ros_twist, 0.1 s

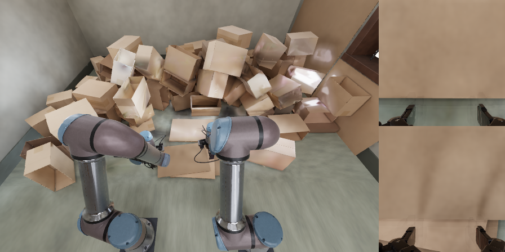R 521 -122 23, 0 0 -100, 99 12 0, 87. L 466 283 18, 0 0 -100, -99 -11 0, 88. Camera -100 6 1046, 66 2 -75, -1 -100 -3

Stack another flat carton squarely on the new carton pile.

right_twist: {linear: {x: 0.000, y: 0.001, z: -0.036}, angular: {x: 0.00, y: 0.00, z: 0.00}}
right_gripper: {position: 0.087}
left_twist: {linear: {x: 0.000, y: -0.004, z: -0.037}, angular: {x: 0.00, y: 0.00, z: 0.00}}
left_gripper: {position: 0.088}
